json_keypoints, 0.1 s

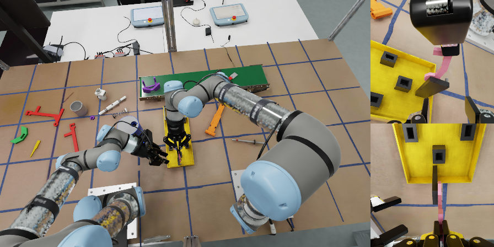R 223 10 156, -59 1 -80, 0 -100 -1, 6. L 204 75 123, -25 -74 -62, -87 -11 48, 47. Camera -36 -11 1019, 42 -3 -91, -11 -99 -2
{"right": {"points": [294.3, 8.8, 252.7, 222.9, 22.9, 156.4, 222.9, -3.2, 156.1]}, "left": {"points": [233.5, 164.2, 197.8, 174.8, 71.2, 139.2, 232.8, 78.7, 107.2]}}

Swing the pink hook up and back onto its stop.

{"right": {"points": [250.3, 8.2, 268.6, 202.5, 19.7, 158.7, 202.6, -0.5, 158.4]}, "left": {"points": [233.5, 164.2, 197.9, 174.7, 71.2, 139.2, 233.0, 78.7, 107.2]}}
